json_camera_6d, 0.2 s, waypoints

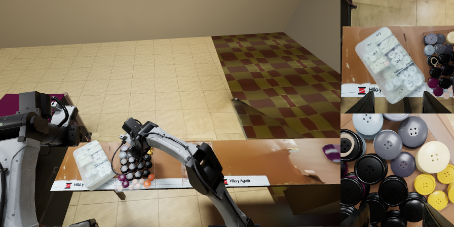R -150 193 808, -27 52 81, 50 -65 58, 49. L -343 86 594, -4 23 97, 100 0 4, 43. Camera 815, 1 -65 -76
{"right": {"position": [-0.150, 0.193, 0.808], "rotation": [-0.823, -0.562, 0.087, 0.501, -0.645, 0.577], "gripper": 0.049}, "left": {"position": [-0.343, 0.086, 0.594], "rotation": [-0.011, -0.974, 0.228, 0.999, -0.003, 0.037], "gripper": 0.043}}

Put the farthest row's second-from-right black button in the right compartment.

{"right": {"position": [-0.150, 0.196, 0.807], "rotation": [-0.820, -0.565, 0.089, 0.507, -0.644, 0.573], "gripper": 0.050}, "left": {"position": [-0.343, 0.086, 0.594], "rotation": [-0.012, -0.974, 0.226, 0.999, -0.003, 0.037], "gripper": 0.042}}
